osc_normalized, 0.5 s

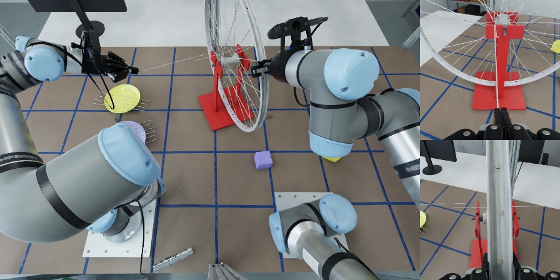R 358 -116 491, 72 26 -64, 35 -94 0, 24. L 462 296 361, 30 -78 -55, -93 -36 0, 4. Camera -114 24 942, 46 0 -89, 0 -100 0

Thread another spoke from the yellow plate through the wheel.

[0.000, 0.000, 0.000, 0.000, 0.000, 0.000, 1.00, 0.067, -0.176, -0.002, 0.000, 0.000, 0.000, 1.00]
